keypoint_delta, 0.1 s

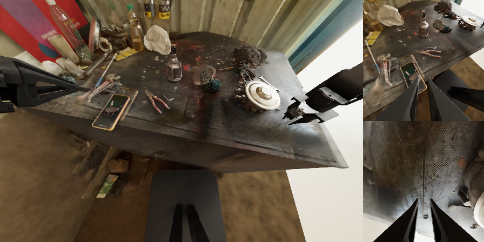R 415 338 200, 0 100 -1, -34 1 94, 25. L -265 164 189, 49 65 58, 77 0 -64, 19. Base. Camera 352, 0 86 50, 100 0 0

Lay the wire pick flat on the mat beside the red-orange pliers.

R501502500499500496496499505 L500500500504500497497500503 B500500500
